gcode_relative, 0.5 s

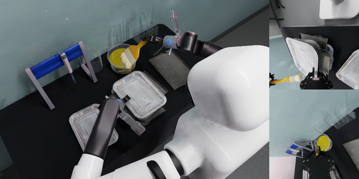R 577 -145 265, 85 27 -46, -16 -69 -70, 12. L 402 95 122, 36 -50 -79, -3 84 -54, 11. Camera -82 375 1103, 44 -31 -84, -57 -82 0

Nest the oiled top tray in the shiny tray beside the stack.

T1 G91 G1 X46.2 Y-13.2 Z-24.1 A1.0 B0.0 C-11.2 S0.0
T2 G91 G1 X-0.7 Y-0.5 Z21.7 A-5.2 B0.0 C-0.1 S0.0
